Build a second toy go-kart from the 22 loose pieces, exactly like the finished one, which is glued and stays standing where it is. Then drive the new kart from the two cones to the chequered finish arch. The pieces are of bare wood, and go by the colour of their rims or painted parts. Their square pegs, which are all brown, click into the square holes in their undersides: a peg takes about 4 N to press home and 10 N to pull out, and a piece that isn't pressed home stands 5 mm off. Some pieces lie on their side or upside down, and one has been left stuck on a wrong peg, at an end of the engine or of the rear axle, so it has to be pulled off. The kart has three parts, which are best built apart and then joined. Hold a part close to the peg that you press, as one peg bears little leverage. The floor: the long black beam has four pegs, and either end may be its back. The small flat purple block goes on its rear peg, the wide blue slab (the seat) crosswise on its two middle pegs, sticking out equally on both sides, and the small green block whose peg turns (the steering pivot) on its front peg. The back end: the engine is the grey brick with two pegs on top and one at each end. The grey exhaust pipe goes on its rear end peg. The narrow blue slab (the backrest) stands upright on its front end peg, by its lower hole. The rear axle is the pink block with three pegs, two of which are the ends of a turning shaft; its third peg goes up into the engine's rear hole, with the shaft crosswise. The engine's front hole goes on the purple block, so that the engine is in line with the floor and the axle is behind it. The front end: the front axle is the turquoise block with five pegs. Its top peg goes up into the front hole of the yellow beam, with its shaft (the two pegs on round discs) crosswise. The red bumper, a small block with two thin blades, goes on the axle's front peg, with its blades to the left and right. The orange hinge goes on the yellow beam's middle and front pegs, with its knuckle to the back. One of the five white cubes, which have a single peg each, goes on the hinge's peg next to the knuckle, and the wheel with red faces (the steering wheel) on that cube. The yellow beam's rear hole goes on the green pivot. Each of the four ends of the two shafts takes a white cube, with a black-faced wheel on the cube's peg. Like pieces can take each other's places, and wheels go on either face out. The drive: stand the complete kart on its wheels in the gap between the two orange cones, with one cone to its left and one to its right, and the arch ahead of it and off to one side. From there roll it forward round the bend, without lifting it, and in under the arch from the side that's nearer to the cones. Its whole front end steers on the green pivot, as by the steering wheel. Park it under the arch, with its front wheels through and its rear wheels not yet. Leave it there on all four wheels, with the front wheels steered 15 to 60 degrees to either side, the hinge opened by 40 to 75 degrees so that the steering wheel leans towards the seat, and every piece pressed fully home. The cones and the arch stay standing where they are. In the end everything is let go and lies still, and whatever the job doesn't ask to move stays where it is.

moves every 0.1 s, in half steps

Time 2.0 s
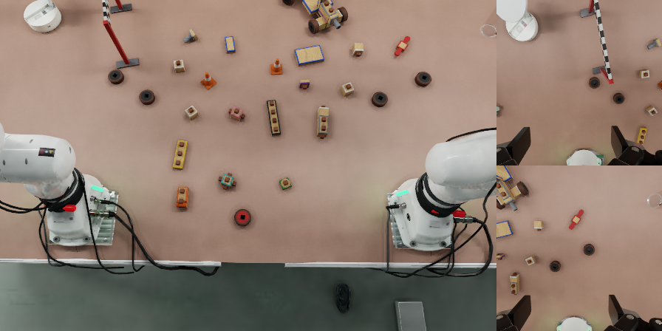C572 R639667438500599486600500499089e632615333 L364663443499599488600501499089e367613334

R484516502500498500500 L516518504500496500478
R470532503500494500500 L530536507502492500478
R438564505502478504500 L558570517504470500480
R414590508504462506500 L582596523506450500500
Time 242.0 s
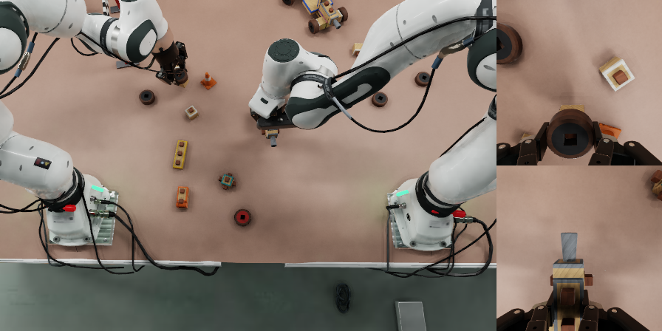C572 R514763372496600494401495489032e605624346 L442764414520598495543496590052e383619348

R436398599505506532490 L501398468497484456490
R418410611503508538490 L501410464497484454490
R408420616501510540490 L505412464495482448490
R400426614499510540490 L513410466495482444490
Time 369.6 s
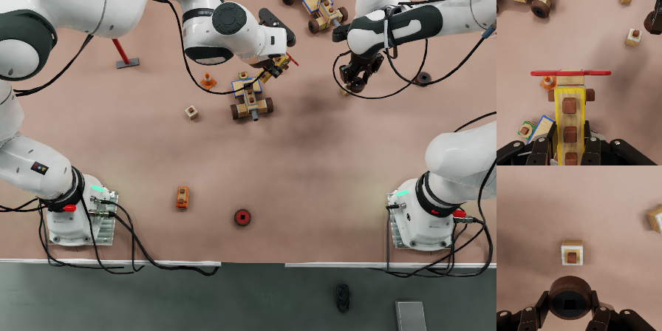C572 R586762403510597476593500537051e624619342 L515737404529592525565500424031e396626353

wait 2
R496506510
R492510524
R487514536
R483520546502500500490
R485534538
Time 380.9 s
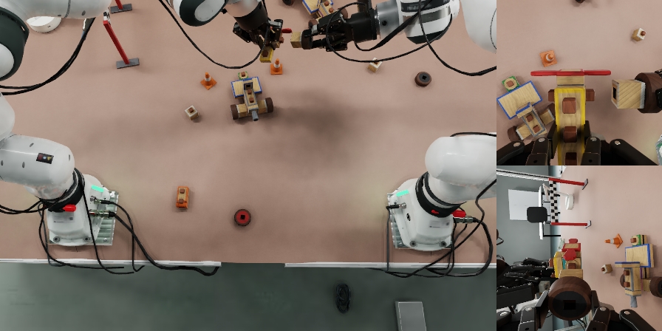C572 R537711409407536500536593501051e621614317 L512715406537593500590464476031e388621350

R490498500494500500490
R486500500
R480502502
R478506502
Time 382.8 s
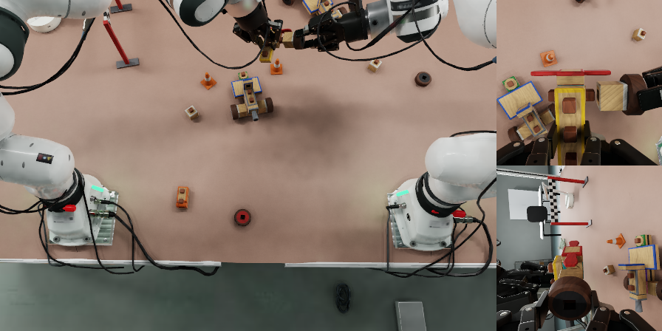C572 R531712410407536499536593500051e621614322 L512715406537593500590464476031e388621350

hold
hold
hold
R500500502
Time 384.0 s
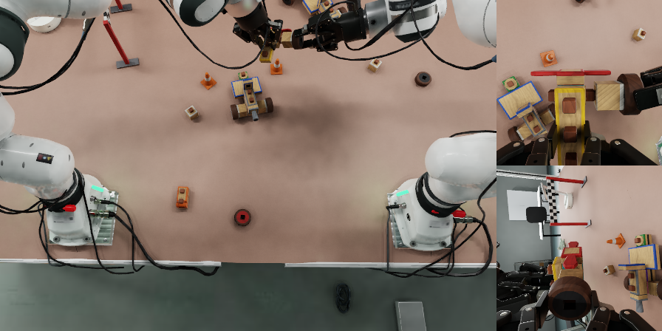C572 R530713410407536499536593498051e621614322 L512715406537593500590464476031e388621350

R496500500
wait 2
R498502500
R498502500
R496502500
R496502500
R496500500
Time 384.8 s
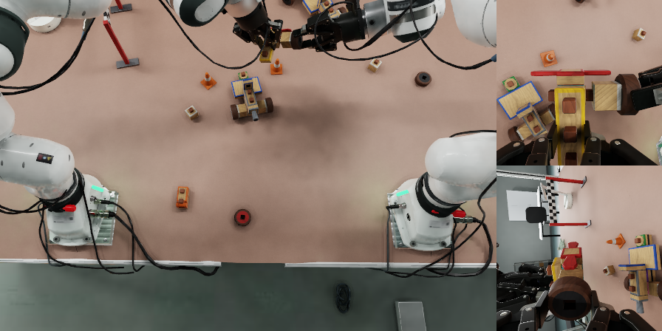C572 R530713410407536499536593498051e621614323 L512715406537593500590464476031e388621350

R496500500
R494502502
R496500502
R496500500
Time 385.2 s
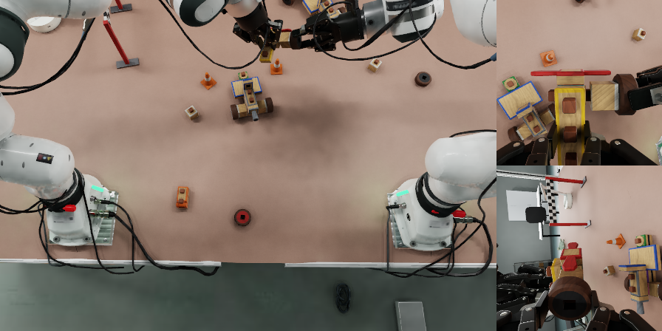C572 R529713410407536499536593498051e621614323 L512715406537593500590464476031e388621350

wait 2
R494500500 L504496498
R490500498 L510492496
R488500498 L516488494500500498490
R484502498 L520486490
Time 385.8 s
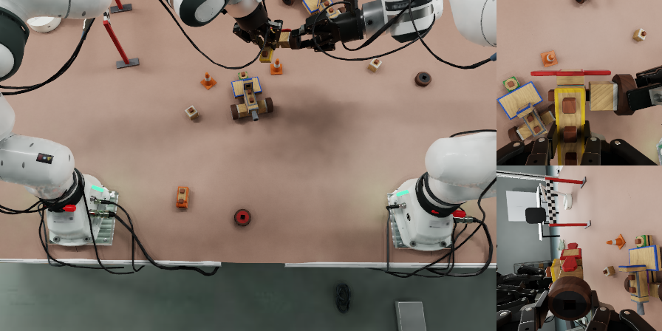C572 R529713410407537499537593498051e621614324 L512715406537593500590464476031e388621349

R484500498 L522484490500502496490
R482500498 L526482490
R482500498 L530478489500502494490
R482500496500498502490 L530478489500502494490
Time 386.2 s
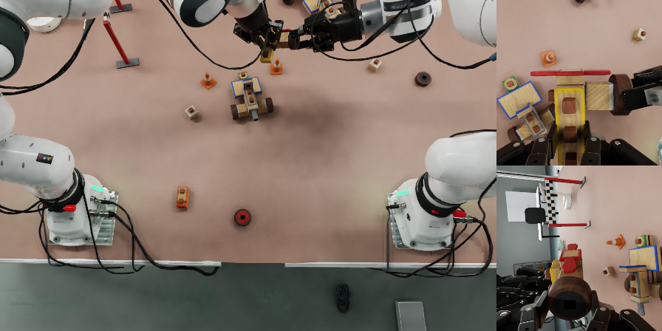C572 R528714411407537499537593498051e621614324 L513715406537593501590465476031e388621349

R480500496 L534476487500502492490
R480500496 L534476487500502492490
R480500496 L534476487500502492490
R480500496 L534476487500502492490
R480500496 L534476485500502492490
R480500496 L534476485500504492490
R480500496 L534476485500504492490
R480500496 L534476485500504492490
R480500496 L534476485500504492490
R486500496 L524482490500502494490
R490498498 L516488494500502496490
R490498498 L516488494
R494498498 L508492496500502498490
R498498500 L502496498
R500498500 L498498500500500500490
L496500500
R504498500502500500490 L492502502
R506498500 L488506504500500502490
R508498500 L486506504
R508498500 L484508504
R510498500 L480510506498500504490
R510498500 L480510506
R510498500 L480510506
R510498500 L480510506
R510498500 L480510506
R510498500 L480510506
R510498500 L480510506
R510498500 L480510506
R510498500 L480510506
R510498500 L480510506
R510498500 L480510506
R506498500 L490504502500500502490
R500498498 L500498498500500500490
R500498498502498500514
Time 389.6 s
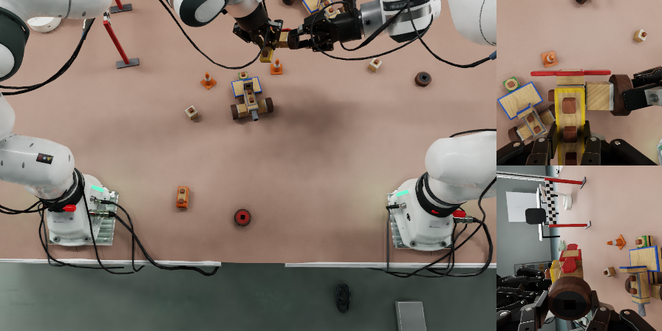C572 R528714411407536499536593497051e621615324 L512715407537593501591465477031e388621349

R500498498502498500514
R500498498502498500514
R500498498502498500510
L504496494
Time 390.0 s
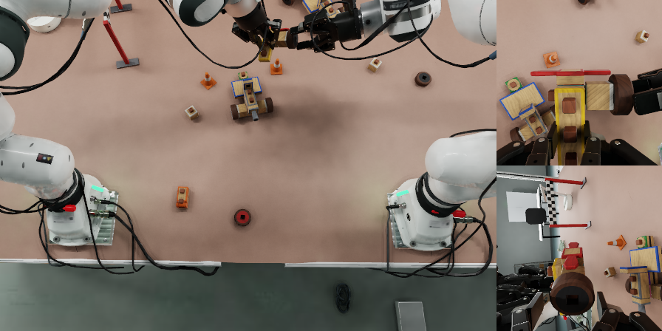C572 R528714411407536499536593498065e621615324 L511716407536593501591465477031e388621350

L506492492
R502500496 L506492492
R502500496 L504492496
R502500496 L502492498
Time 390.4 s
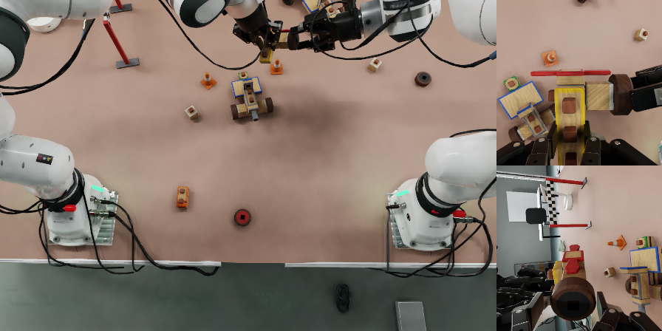C572 R528714411407536499536593498065e621615324 L512716406536593501591465476031e389621349

R502500496 L500494500
R502500496 L500494500
R502500496
R502502496
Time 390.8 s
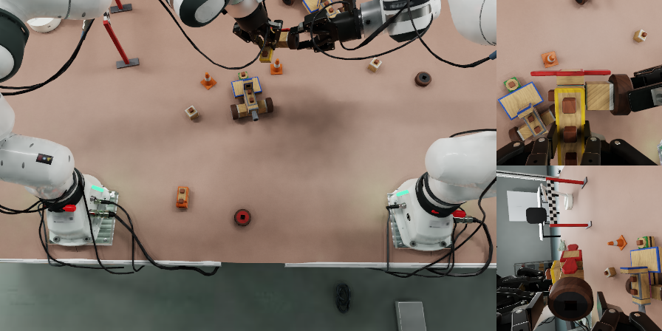C572 R528713411407536499536593498065e621614324 L512715406536593501591465476031e388621349

R520494498
R538488497
R576484501498502496500
R610480500496504490500
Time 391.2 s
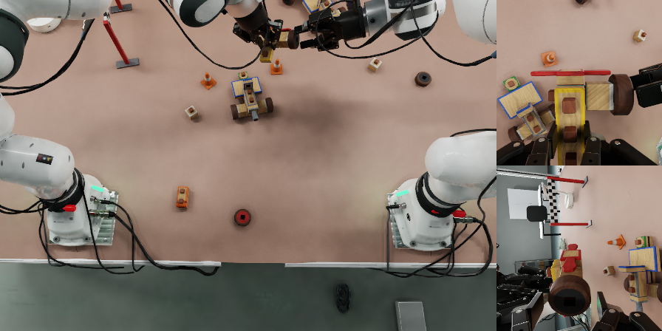C572 R532713412407536498536593499065e621614323 L512715406537593501591465477031e388621349

R644502501492508476522
R664524499485510462522
R668544499481514452522
R668554499481516448508
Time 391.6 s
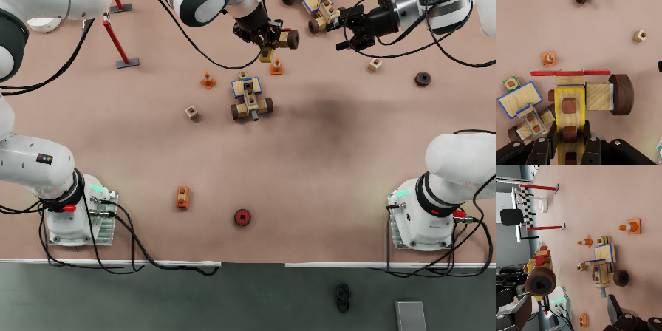C572 R556717413415552498552585493087e622614318 L512715406537593501591465477031e388621349

R664562501481518448500
R664568505483520446500
R666570507485520446500
R666570509485522446500
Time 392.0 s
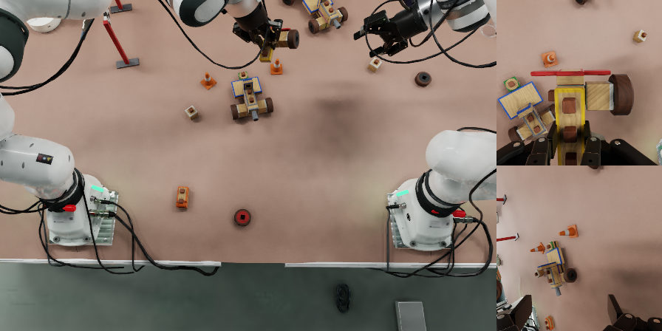C572 R581728414432574498573566482087e621614316 L512715407537593501591465477031e388621349

R666568509487522446500
R664568511489524446500
R662568511491524448500
R660572513491524448500
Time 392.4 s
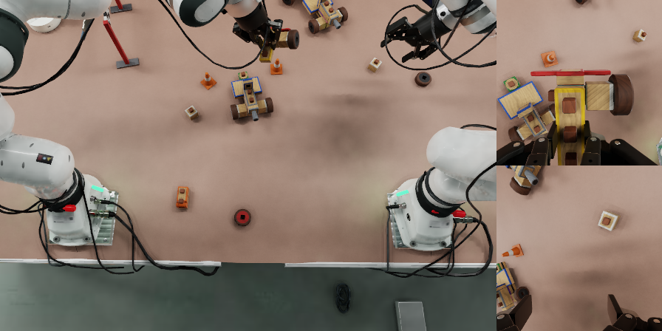C572 R607738415455590499586542471087e622614317 L512715406537593501591465477031e388621349

R658576513493524448500
R656578517493524448500
R648580517495524452500e543504561
R642578519495524456500
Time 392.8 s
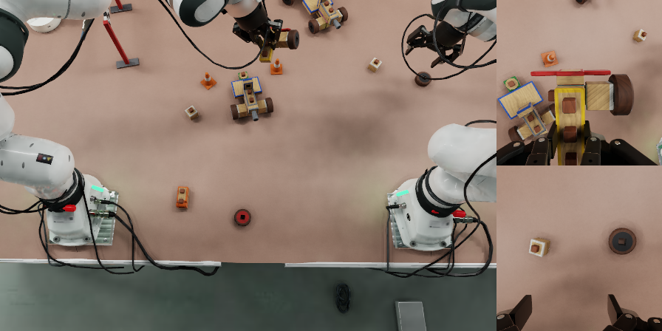C572 R633748416483599499591516461087e624614322 L512715406537593501591465477031e388621349

R620576518497520464500
R604574518499518470500
R570574515502512482500
R542574513502510490500
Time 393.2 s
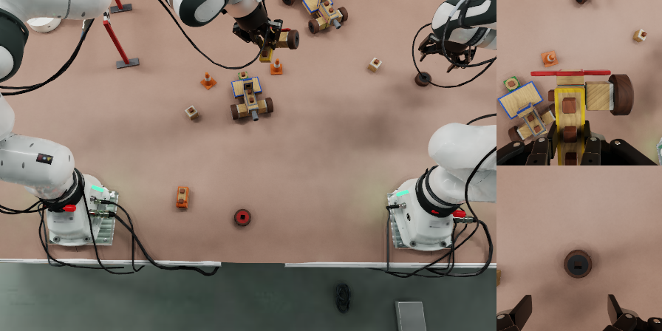C572 R648758418499600499589501454087e631615331 L512715406537593501591465477031e388621349

R518564510502506496500
R506554508
R502536508
R502520508
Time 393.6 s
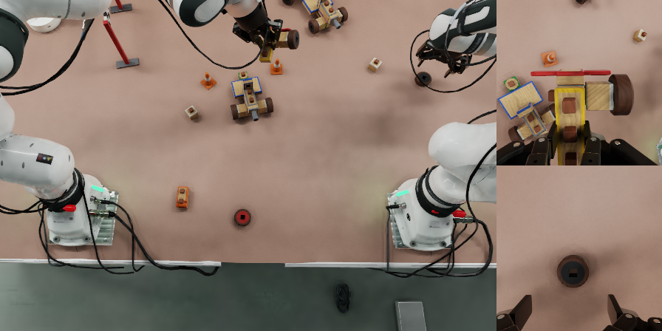C572 R650765418499600499589500454087e636617337 L512715406537593501591465477031e388621349

R504510508
R504506508
R504506508
R504506508
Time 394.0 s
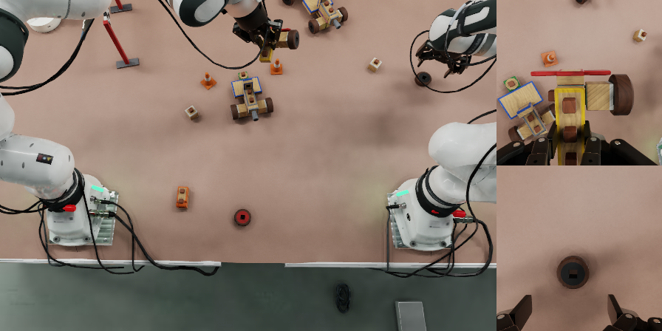C572 R650766418500600499588500453087e636617337 L512715406537593501591465477031e388621349

R502506506
R500506504
R500506502
hold
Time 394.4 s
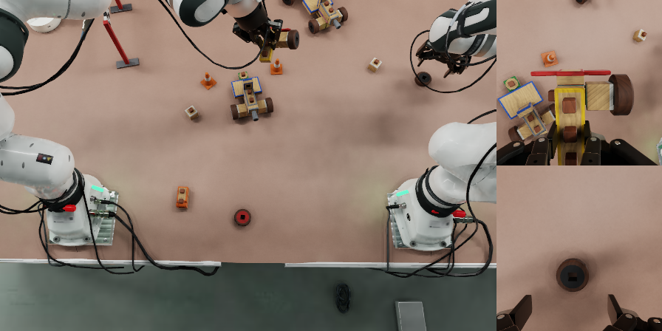C572 R650766419500600500588500452087e637617338 L512715406537593501591465477031e388621349

hold
hold
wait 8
R502512502
R504524508
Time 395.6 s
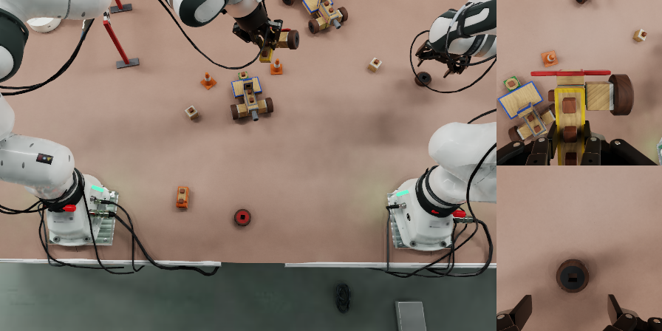C572 R650767419500600500588500452087e638617339 L512715406537593501591465477031e388621349

R508536512
R508546516500498502500
R504554514
R500556512
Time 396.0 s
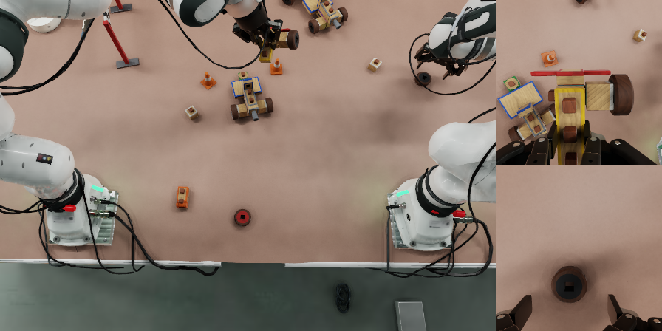C572 R652772420501600500588499453087e641619343 L512715406537593501591465477031e388621349

R498544508
R496538506
R498530506
R498526504
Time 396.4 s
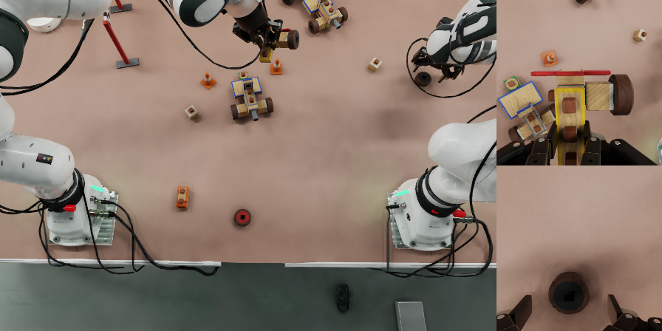C572 R652778421500600500589500453087e645622348 L512715406537593501591465477031e388621349

R498520504
R498518502
R500516502
R500514502
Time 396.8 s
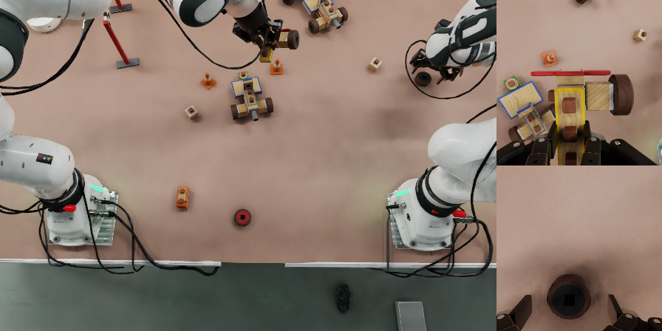C572 R652780421500600500589500453087e646623350 L512715406537593501591465477031e388621349

R500512502
R500510502
R500510502
R500508502
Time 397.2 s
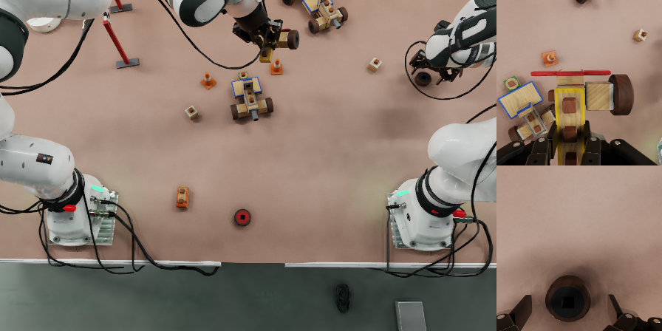C572 R652781420500600500589500453087e646624351 L512715406537593501591465477031e388621349

R498508502
R498506502
R498506502
R500506502
R500506502
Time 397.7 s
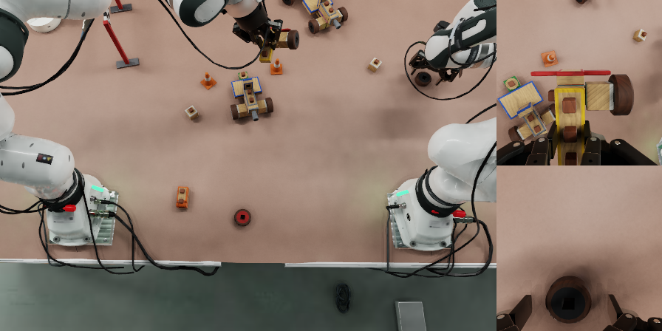C572 R651782421500600500588500453087e647624351 L512715406537593501591465477031e388621349

R500504502
hold
R500502502500500500460
R500500500500500500460
